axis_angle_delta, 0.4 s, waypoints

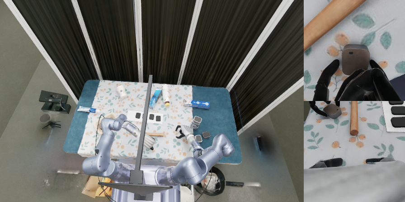R 349 -209 48, -6 76 -64, 100 3 -5, 44, tips -14 90 125, -25 127 141, -30 80 93, -38 85 71, -52 85 59. L 257 1 16, -11 7 -99, -56 -83 0, 56, tips 24 85 125, 42 132 138, 34 78 80, 43 82 63, 56 84 49. Camera -140 -34 1329, 52 3 -86, 7 -100 1

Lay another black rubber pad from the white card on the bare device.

right position: 0.0 0.0 0.0; gripper: 4.2; thumb: 0.0 0.0 0.0; index: 0.0 0.0 0.0
left position: -0.3 0.0 0.1; rotation: -0.44 0.76 -0.48 0.4; gripper: 6.3
